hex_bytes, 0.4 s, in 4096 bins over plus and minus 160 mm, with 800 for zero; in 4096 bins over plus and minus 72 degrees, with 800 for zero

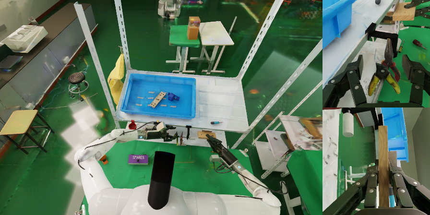R 351 1004 592, -54 5 84, 6 -99 10, 14. L 135 1005 623, 91 31 27, 26 5 -96, 65. Camera 1281, 2 76 65, 100 -3 0

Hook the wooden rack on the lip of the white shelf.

8257CF8157ED7EA7BDFFF8008008008008008004F9
